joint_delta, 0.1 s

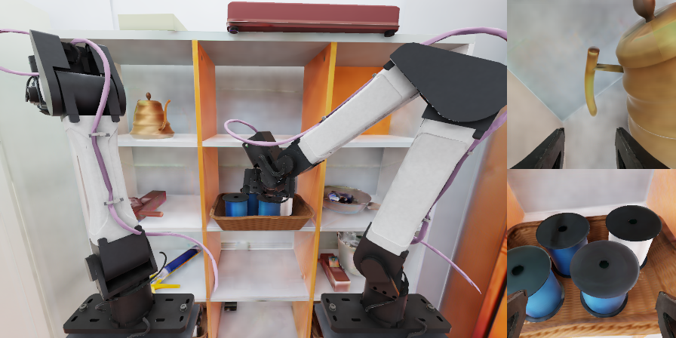R joints 51 77 36 3 44 34, 305 -36 471, 90 -1 -44, -5 -99 -9, 89. L joints 49 100 90 5 63 38, 422 474 704, 97 -25 -5, -24 -80 -55, 34. Camera -299 13 676, 97 -1 -24, -1 -100 1

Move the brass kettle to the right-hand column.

R500500500500500500501 L487536544519492484499
